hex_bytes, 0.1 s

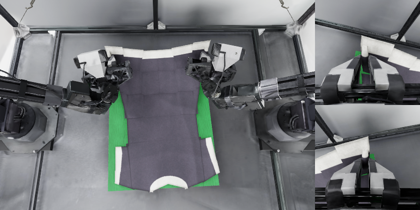R 160 630 370, -2 45 89, 98 18 -7, 11. L -160 631 354, -6 46 89, 97 -18 16, 11. Camera 799, 0 96 29, 100 0 0

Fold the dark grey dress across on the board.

7F080E8577D87A380EFFF7F37F485782379D7F8FFF
